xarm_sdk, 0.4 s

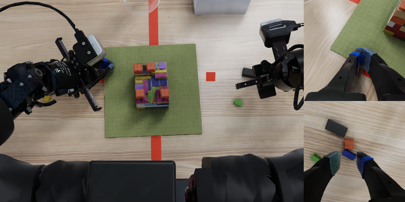R 266 -226 42, 23 5 -97, 20 -98 0, 21. L 315 86 13, 38 -70 -61, -88 -48 -1, 0. Camera -15 -2 849, 29 1 -96, -3 -100 -1
right.set_servo_cartesian([265.8, -225.8, 42.4, -179.9, -13.8, 11.7])
right.set_gripper_position(186)
left.set_servo_cartesian([315.3, 85.8, 13.0, -179.2, -52.6, -62.2])
left.set_gripper_position(0)

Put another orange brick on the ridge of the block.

right.set_servo_cartesian([271.3, -223.0, 20.2, -179.9, -13.8, 9.7])
right.set_gripper_position(184)
left.set_servo_cartesian([315.4, 85.7, 13.0, -179.1, -52.5, -62.3])
